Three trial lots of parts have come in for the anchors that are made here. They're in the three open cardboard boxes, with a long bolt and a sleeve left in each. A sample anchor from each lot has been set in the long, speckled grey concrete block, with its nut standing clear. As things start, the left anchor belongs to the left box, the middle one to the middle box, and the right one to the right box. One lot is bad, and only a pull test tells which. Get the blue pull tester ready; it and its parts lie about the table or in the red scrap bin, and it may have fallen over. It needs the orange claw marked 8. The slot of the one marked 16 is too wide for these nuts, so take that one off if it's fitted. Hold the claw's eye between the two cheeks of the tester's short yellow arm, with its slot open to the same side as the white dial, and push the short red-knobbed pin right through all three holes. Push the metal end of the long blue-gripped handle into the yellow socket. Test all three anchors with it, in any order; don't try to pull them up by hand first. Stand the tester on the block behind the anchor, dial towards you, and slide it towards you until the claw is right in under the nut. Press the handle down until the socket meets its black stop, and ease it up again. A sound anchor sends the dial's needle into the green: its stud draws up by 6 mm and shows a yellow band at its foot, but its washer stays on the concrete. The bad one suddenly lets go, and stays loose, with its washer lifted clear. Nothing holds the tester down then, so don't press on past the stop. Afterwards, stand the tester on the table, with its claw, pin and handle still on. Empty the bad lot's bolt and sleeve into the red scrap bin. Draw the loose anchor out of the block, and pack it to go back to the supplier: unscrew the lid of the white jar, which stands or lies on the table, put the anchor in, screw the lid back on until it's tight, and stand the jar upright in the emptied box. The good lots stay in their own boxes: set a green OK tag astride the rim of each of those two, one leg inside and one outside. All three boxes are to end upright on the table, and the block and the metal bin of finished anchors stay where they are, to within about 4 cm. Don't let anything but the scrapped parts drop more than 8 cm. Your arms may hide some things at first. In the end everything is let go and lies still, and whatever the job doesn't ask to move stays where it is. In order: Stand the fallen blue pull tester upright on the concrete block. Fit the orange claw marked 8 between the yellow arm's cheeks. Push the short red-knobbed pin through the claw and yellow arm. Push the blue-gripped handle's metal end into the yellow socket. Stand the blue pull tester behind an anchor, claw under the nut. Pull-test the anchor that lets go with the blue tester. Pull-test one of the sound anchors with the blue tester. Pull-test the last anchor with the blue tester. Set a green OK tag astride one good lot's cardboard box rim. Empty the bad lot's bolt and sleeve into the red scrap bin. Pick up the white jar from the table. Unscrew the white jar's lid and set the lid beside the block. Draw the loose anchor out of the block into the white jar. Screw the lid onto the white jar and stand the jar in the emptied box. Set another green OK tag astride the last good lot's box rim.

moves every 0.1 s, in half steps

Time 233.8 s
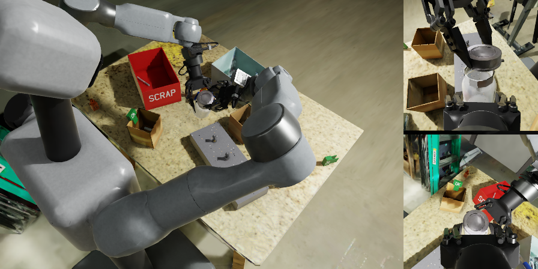C552 R507691441445568549528460587062e537604321 L507717448522587455408504462069e410622465

R505498495497524510490e494486476
R518506486495544519490e489476456
R533516472491560525490e484472438
R547534450485570525490e481470424
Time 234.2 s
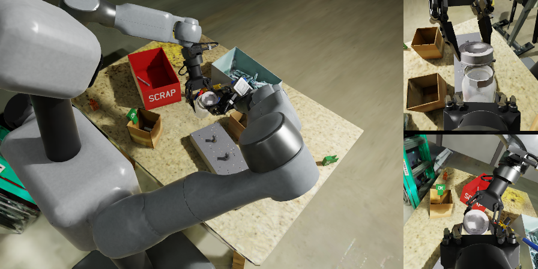C552 R513693439456563564563471572062e534600313 L507717448522587455408504462069e410622465

R552546431483572524490e478474421
R547554417482566522490e478478428
R534552420481552518490e481486441
R517534445487532511490e488492461
